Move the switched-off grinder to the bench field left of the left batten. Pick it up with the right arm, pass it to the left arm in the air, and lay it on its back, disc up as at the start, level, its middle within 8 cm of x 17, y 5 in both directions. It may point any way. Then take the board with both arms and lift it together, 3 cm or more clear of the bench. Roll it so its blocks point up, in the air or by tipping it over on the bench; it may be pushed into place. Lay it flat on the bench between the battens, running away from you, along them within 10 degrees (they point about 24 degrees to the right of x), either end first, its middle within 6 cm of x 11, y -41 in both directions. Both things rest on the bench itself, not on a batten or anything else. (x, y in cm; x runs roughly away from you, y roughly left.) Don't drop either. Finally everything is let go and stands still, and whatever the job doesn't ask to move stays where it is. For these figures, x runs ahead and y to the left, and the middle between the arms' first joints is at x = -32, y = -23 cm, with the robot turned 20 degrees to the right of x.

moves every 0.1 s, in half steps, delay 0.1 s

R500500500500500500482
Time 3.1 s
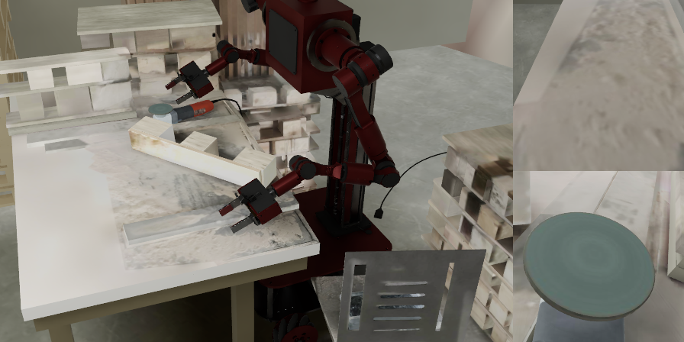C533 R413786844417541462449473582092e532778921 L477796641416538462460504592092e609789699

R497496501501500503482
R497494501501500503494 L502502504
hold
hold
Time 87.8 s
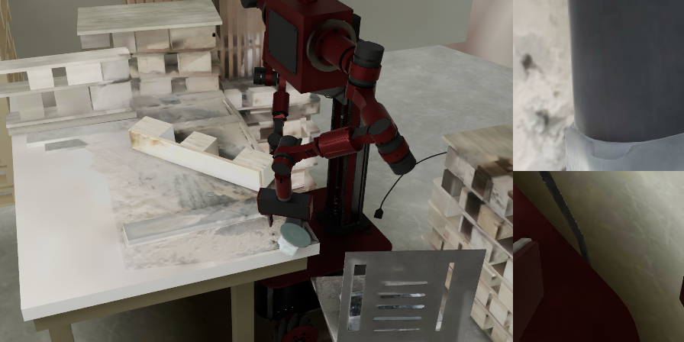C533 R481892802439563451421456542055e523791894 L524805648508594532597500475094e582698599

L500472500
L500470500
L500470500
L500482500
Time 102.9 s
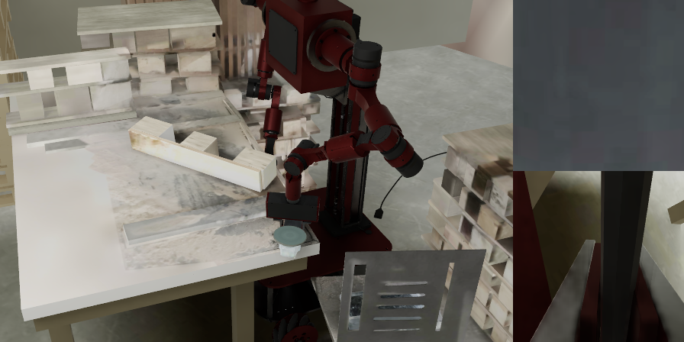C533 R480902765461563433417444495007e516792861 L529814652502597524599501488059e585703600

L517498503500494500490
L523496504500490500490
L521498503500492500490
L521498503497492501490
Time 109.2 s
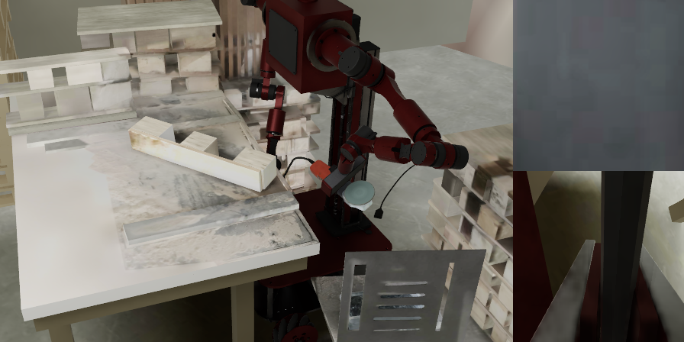C533 R480902766462564433417444494007e520791858 L573809707504581559575459552059e613717607

L502556504491514499490e465558505
L500580512488520500490e451584513
L497598521486524504490e441604526
L488608532484526507490e436620541
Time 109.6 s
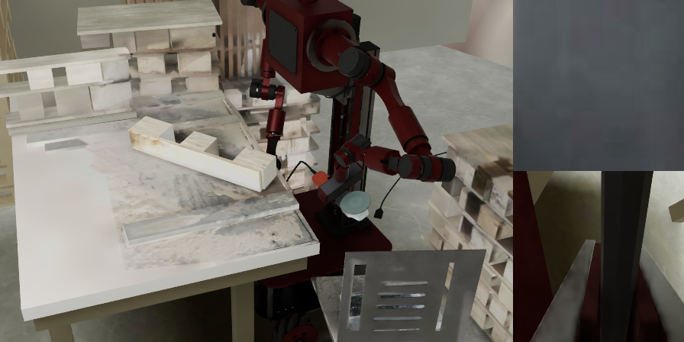C533 R480902766462564433417444494007e520791858 L573822708510585551581463545059e605730610

L479612548483526509490e437632560
L466610566481524512490e438636582
L455600585482518515490e443634601
L448584600484514519490e453624616
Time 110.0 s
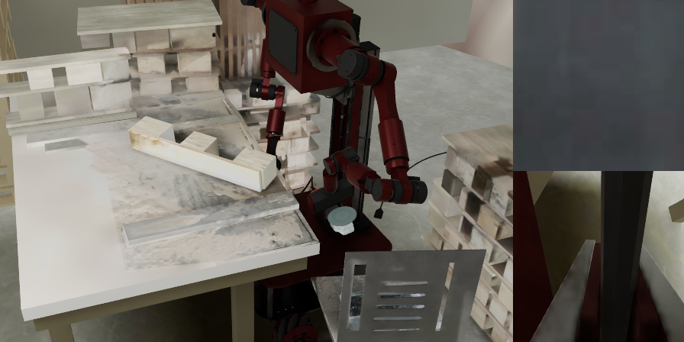C533 R480902766462564433417444494007e520791858 L568843716512592538590474535059e593753620

L443566608485510521490e462608624
L443548608486506520490e470592626
L446528603490502517490e476574620
L454514591492498514490e483554604
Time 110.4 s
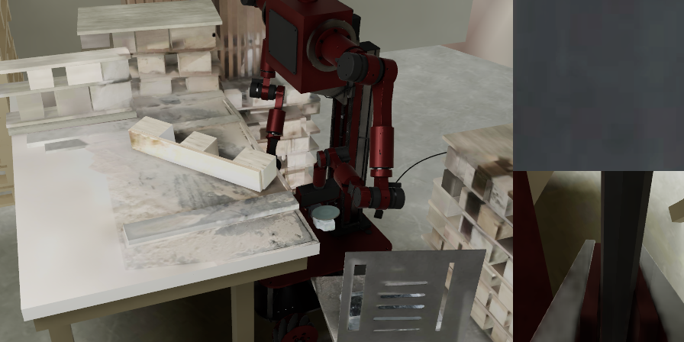C533 R480902766462564433417444494007e520791858 L555859739500597526595492530059e584777647

L464504569493498512490e489536582
L478500541496498507490e495520548
L493500517e499506518
hold
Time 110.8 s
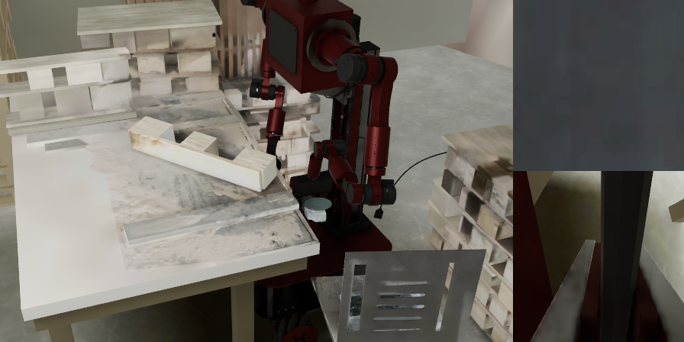C533 R480902766462564433417444494007e520791858 L549860752493597522595500531059e582785662

hold
hold
hold
R457508542497518498494e492504518
R363520642491560492493e479512552
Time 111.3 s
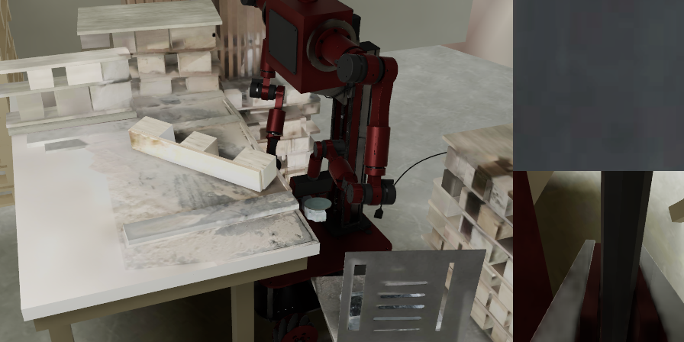C533 R479902767460563433417445497007e519791860 L549860752493597522595500531059e582785662

R300524730485588494493e471514578
R338514709487572499494e475510566
R432504597495530501494e489504531
R488502521
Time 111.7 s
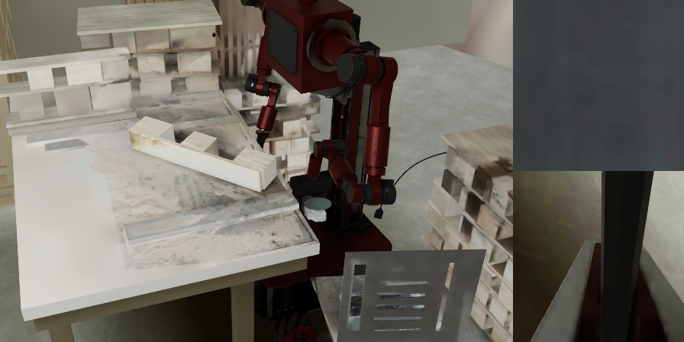C533 R447905804434559454425448541007e515793871 L549860752493597522595500531059e582785662

hold
hold
hold
R503500506e504500505
R507504523503500499494e515498511
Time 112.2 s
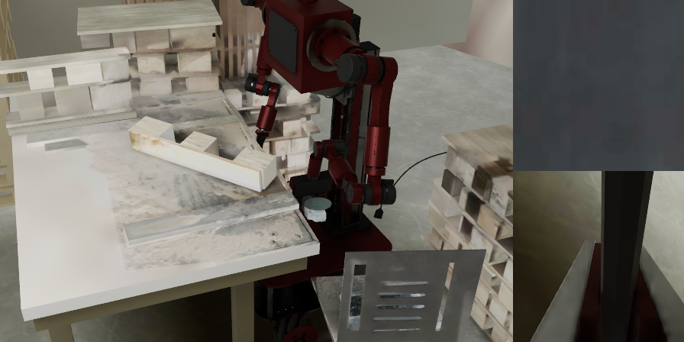C533 R447905805434559454425448542007e515793871 L549860752493597522595500531059e582785662

R515508546507500500494e526496520
R522510569509502501493e536494530
R526512590511502502494e543492537
R528512607513500501494e547490542
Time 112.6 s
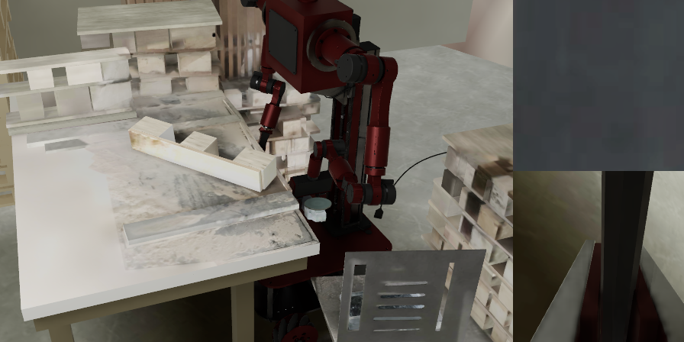C533 R451907815433561457425447540007e521792876 L549860752493597522595500531059e582785662

R529512621518500501494e552486546
R529512633521500500494e550484545
R528508635521498500494e548482544
R526506629521498500494e543482541
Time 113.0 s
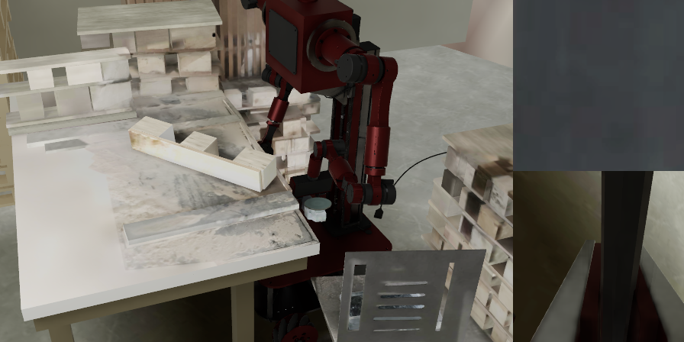C533 R456908840433565465426441533007e531789885 L549860752493597522595500531059e582785662

R524504614519498499494e535482535
R518500587516498500494e526486527
R513500554509498501494e516492516
R504500521e506496506
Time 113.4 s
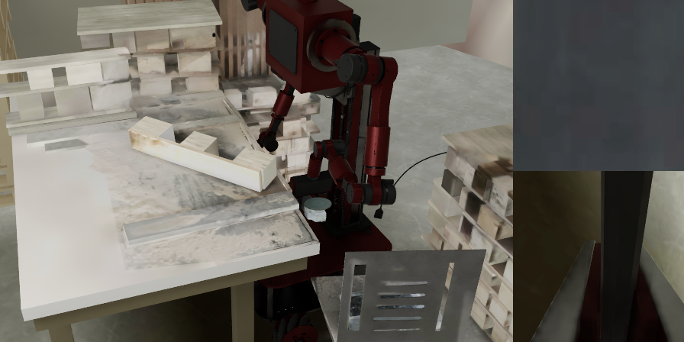C533 R460909860433569472426438525007e538786891 L549860752493597522595500531059e582785662

R500500504
hold
hold
hold
R596530531513488487494e529486517
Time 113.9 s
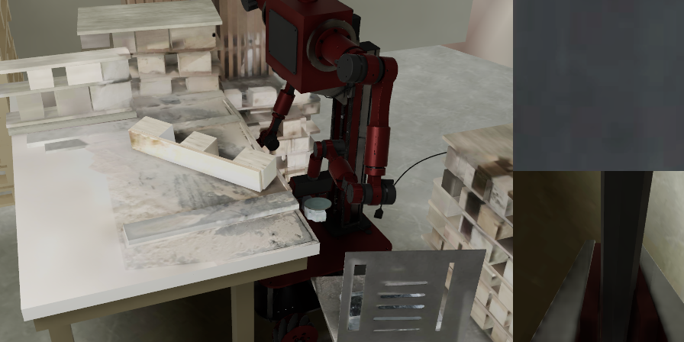C533 R461909864434570473425438524007e540785893 L549860752493597522595500531059e582785662

R810576608539460458494e586452555
R756558593530468464494e570460546
R802528626529464459494e575444553
R708512585521470473494e550460537
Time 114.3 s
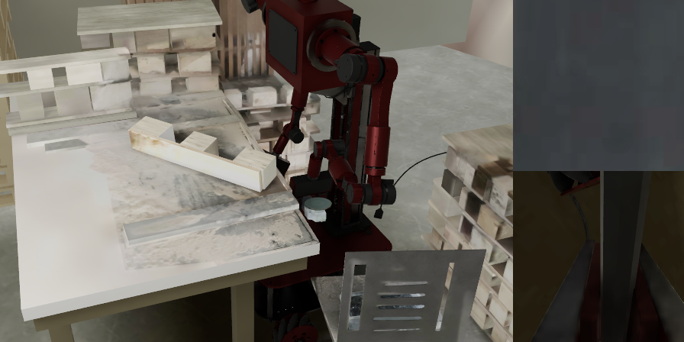C533 R504919878455586476412453500007e550779899 L549860752493597522595500531059e582785662

R695498587519476472494e548460533
R589494538509486489494e522480518
R545498522504496493494
R497500498
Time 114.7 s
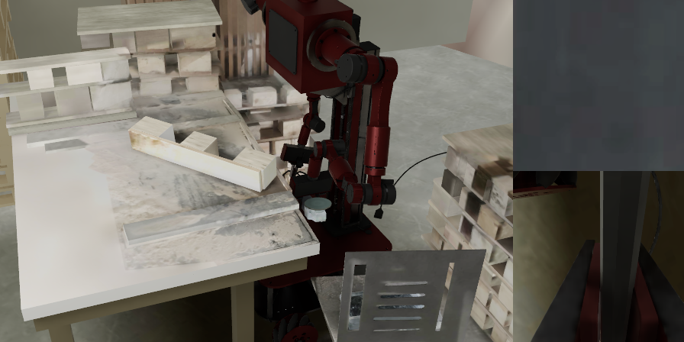C533 R542920894475595481407471477007e559772906 L549860752493597522595500531059e582785662

hold
hold
hold
hold
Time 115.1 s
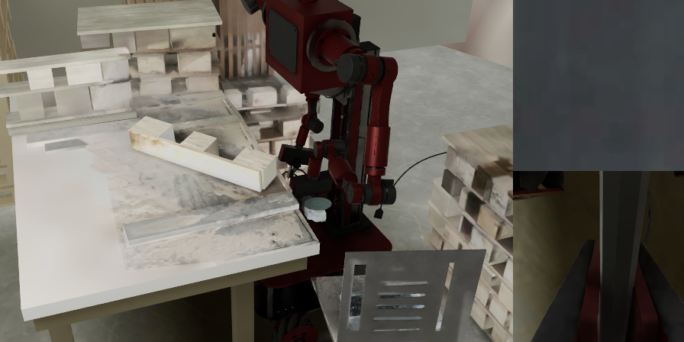C533 R540920893474595481407470478007e559772906 L549860752493597522595500531059e582785662

R497482454491498507494e515492490
R488432342473498526494e551474468
R469362245457500546494e585450443
R446306232454510559494e598434428
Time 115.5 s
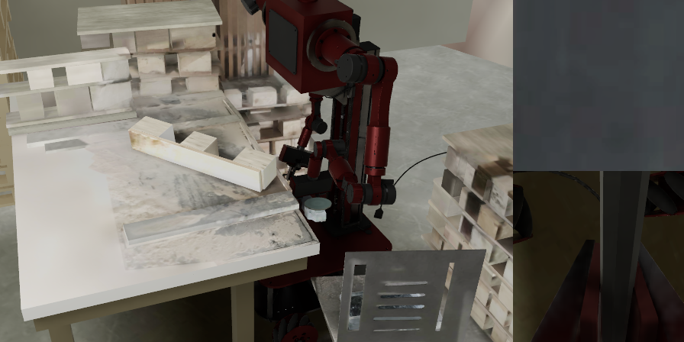C533 R536909871462587468413454481007e565768902 L549860752493597522595500531059e582785662

R434294297464516558494e585432430
R448352386480516537494e556450452
R479440460494508515494e523478481
R499490495
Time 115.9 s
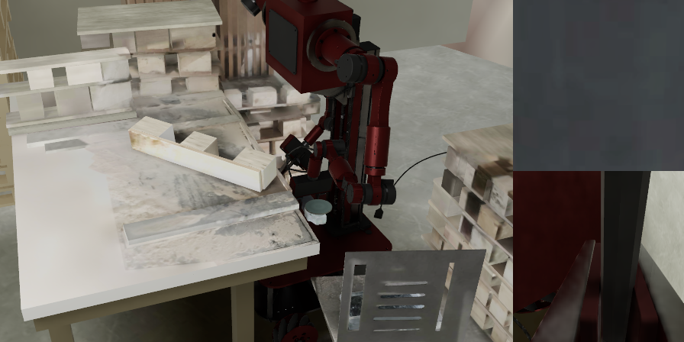C533 R526875835433561456433426500007e580757890 L549860752493597522595500531059e582785662

hold
hold
hold
hold
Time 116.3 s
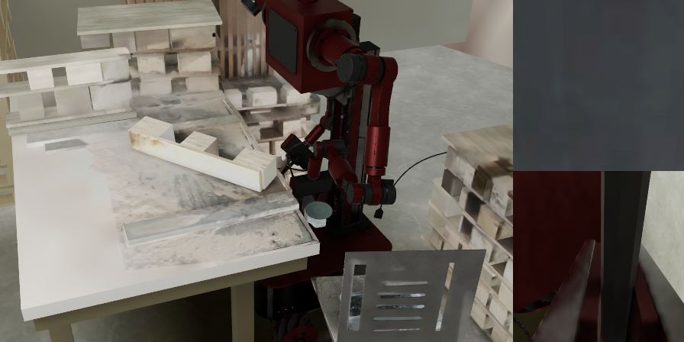C533 R527875835433560457433426500007e581756890 L549860752493597522595500531059e582785662

hold
hold
L505496491503502499490e499494486
L520484466507506492490e497480450
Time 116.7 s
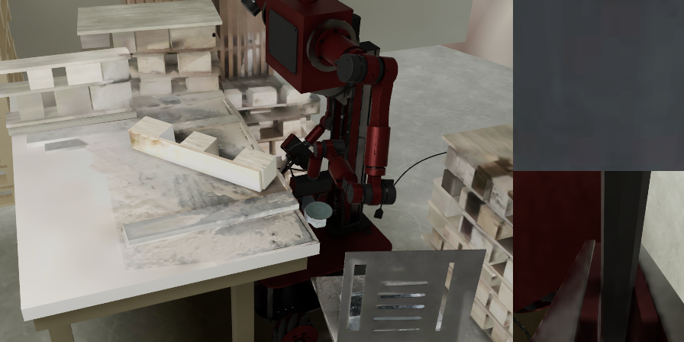C533 R527875835433560457433426500007e581756890 L549860752493597522595500531059e582784660

L542464436512508484490e498458408
L551440416517508480490e496436380
L557418411519508476490e503416369
L559400419520504477490e510404376
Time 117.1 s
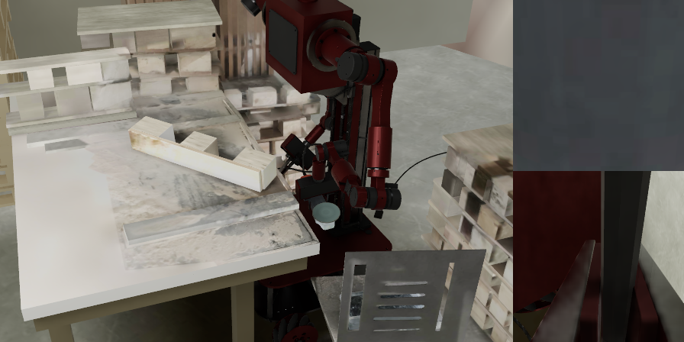C533 R527875835433560457433426500007e581756890 L557852742504595531596487525059e582777646

L556394433521500480490e518402390
L543406454518500485490e519418421
L526440471510498492490e516448454
L508476491e505480484
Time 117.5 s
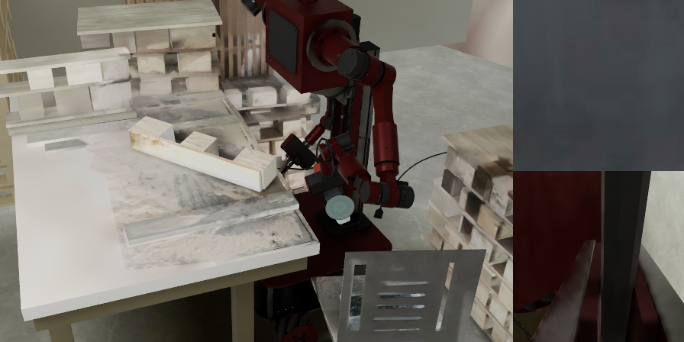C533 R527875835433560457433426501007e581756890 L569830727519587545594470519059e585757623

L501496498
hold
hold
hold
R500500500500500500540
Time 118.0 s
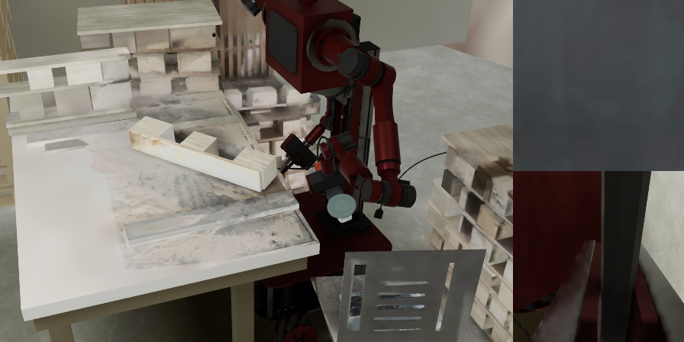C533 R527875835433560457433426501007e581756890 L570829726519587546593469519059e586755621

R500500500500500500540
R500500500500500500540
R500500500500500500540
R500500500500500500530
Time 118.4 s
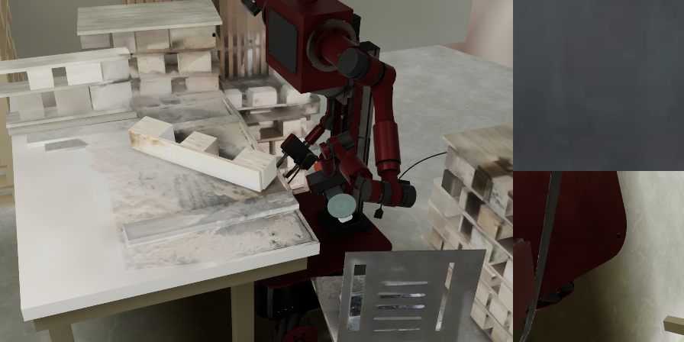C533 R527875835433560457433426501071e581756890 L570829726519587546593469520059e586755621

R500500500500500500510
hold
hold
hold
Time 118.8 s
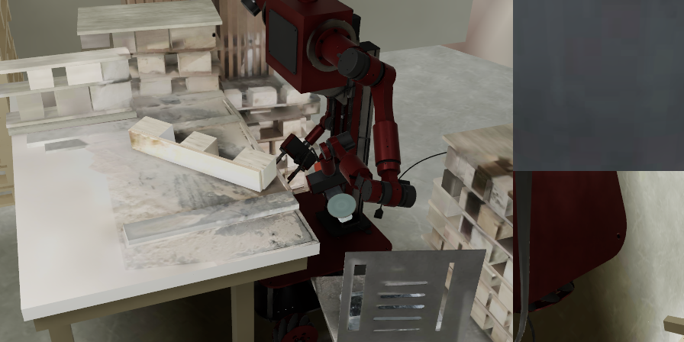C533 R527875835433560457433426501091e581756891 L570829726519587546593469520059e586755621

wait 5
R518468532501502505500e520472517
R556394598506508517500e556408551
R583336646512510523500e574356571
R567356618510506518500e556372558
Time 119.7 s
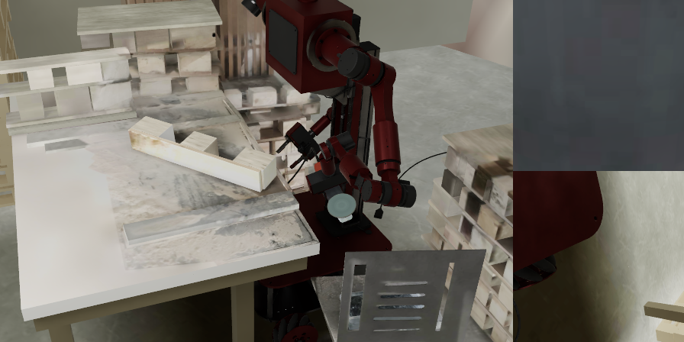C533 R533860848426555461440420501091e587747895 L570829726519587546593469520059e586755621

R531434553505502507500e523440525
R507486511
hold
hold
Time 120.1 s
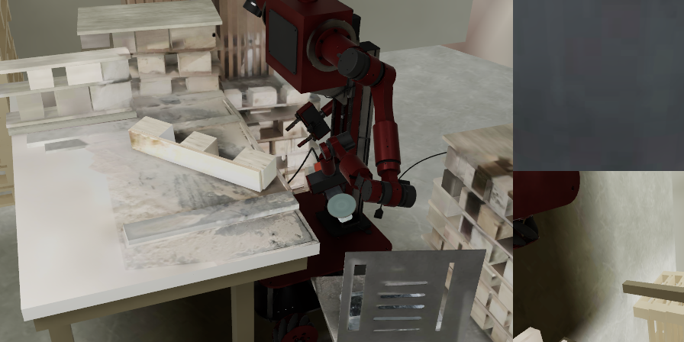C533 R540846859422552464445417500091e593732902 L570829726519587546593469520059e586755621

hold
L496498486498502499490e495492493
L491496448493508500490e492468474
L481492403486512504490e495436453
L473480364484516504490e501404438
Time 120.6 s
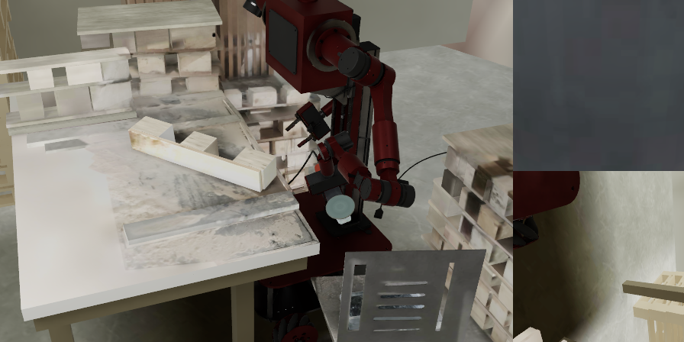C533 R540846859422552464445417499091e593732902 L569828723521587544594469517059e585752619

L468462345484516504490e513382434
L469442343484514504490e532372442
L473426357487512506490e551372456
L479416381493508508490e570380472
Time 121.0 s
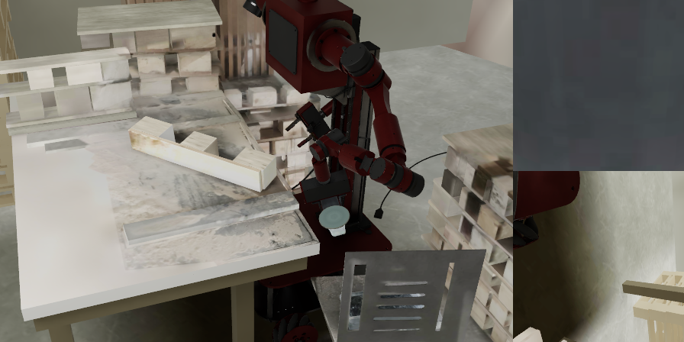C533 R540846859422552464445417499091e593732902 L564820693523592531596473507059e588730606

L484414409501504510490e583398489
L485418438505502512490e587420502
L487430462506502513490e577446511
L491448481506502513490e562468513
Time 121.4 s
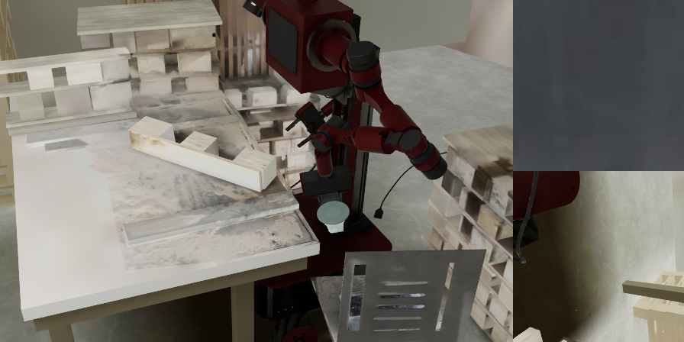C533 R540846859422552464445417499091e593732902 L560801673517594531598481502059e605708603

L494468490505500507490e538484511
L498488496e512494503
hold
hold
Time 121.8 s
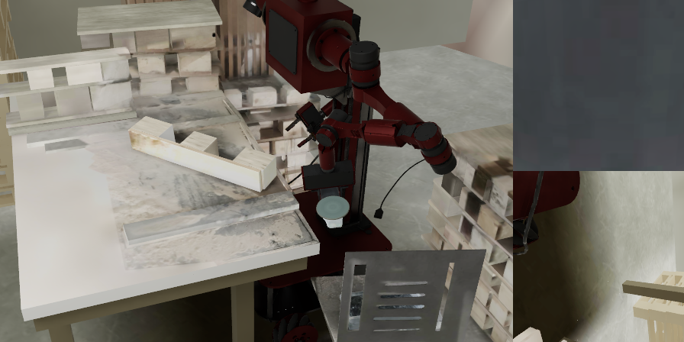C533 R540846859422552464445417499091e593732902 L559795671513593534599486501059e612704605

hold
hold
hold
L490504494499504502490e490502497
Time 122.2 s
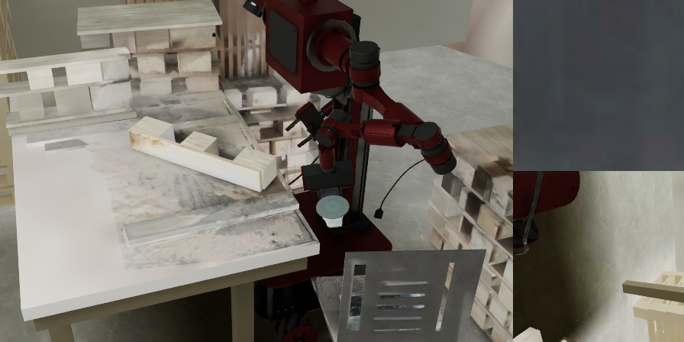C533 R540846859422552464445417499091e593732902 L559795671513593534599486500059e612704605

L463518483500510504490e465504489
L432532469502520508490e432504481
L406540454503528511490e406498478
L388540441500530512490e389488479
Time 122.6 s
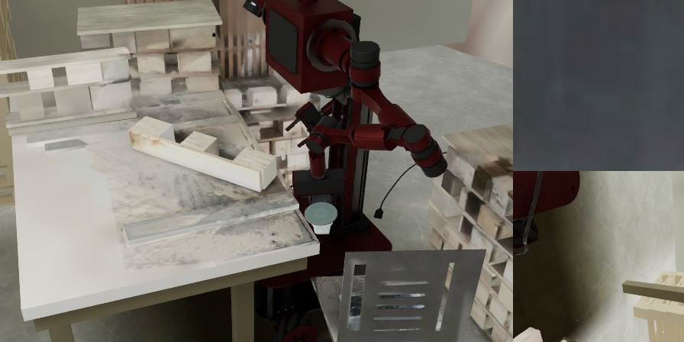C533 R540846859422552464445417499091e593732902 L552799667513593533599489492059e605704603

L383534434496530514490e386480484
L389526432492528514490e396474492
L407516441491522511490e413474498
L442508461494514506490e446480501
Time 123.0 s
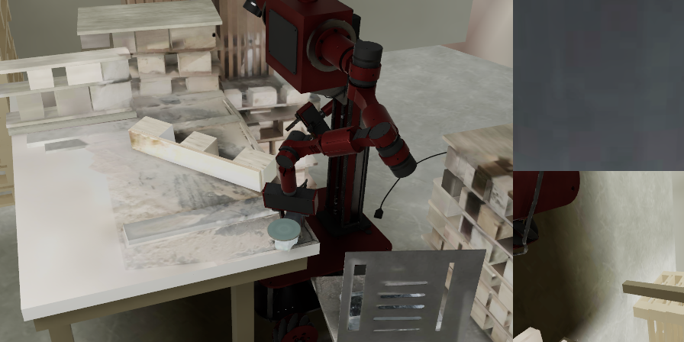C533 R540846859422552464445417499091e593732902 L527807652511596528595499469059e582701599

L477502484e478492501
L497500498
hold
hold
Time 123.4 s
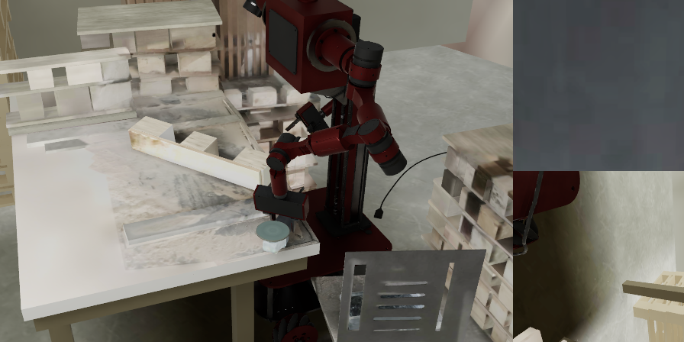C533 R540846859422552464445417499091e593732902 L522807649510596526593500465059e575699599

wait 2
L498508496
L496518495
L498524496
L499526495
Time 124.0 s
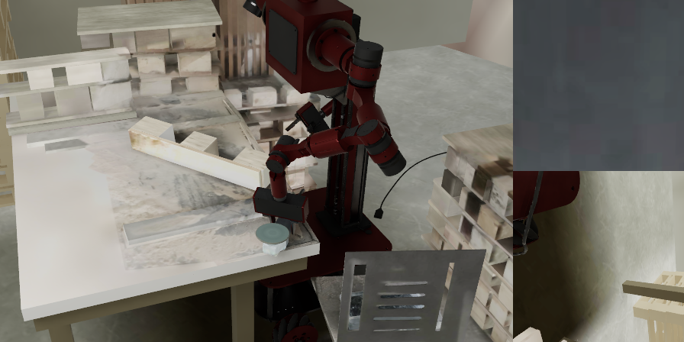C533 R540846859422552464445417499091e593732902 L522810649510596525594499465059e575699599

L499516497
L500512500
L498512499
L501512498
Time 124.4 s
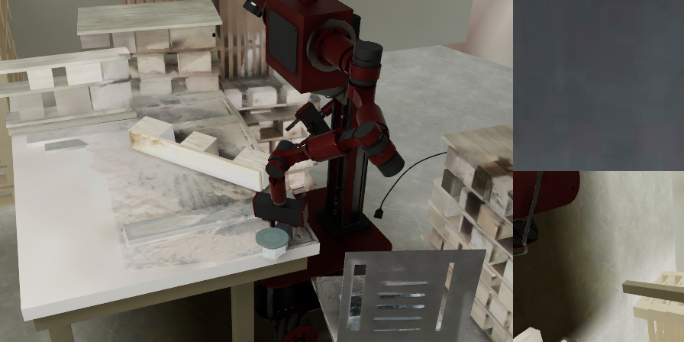C533 R540846859422552464445417499091e593732902 L521813648510596525593499465059e573701600

L500508500
L500504500500500500535
L500502500500500500535
L500502500500500500523
